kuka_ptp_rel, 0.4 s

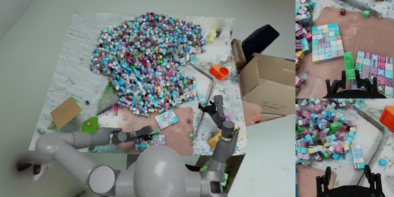R joints -7 15 23 -117 -11 56 49, 457 -324 160, 77 21 -60, 26 -97 -1, 70. L joints -80 57 131 -124 -57 3 7, 271 26 81, 25 -74 -63, -95 -32 -1, 20. Camera 77 45 1252, 35 1 -94, 3 -100 0

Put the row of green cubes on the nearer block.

L: PTP_REL {A1 -2.38, A2 11.53, A3 3.18, A4 1.46, A5 10.93, A6 -4.03, A7 -15.86}
L: GRIP(0.0)
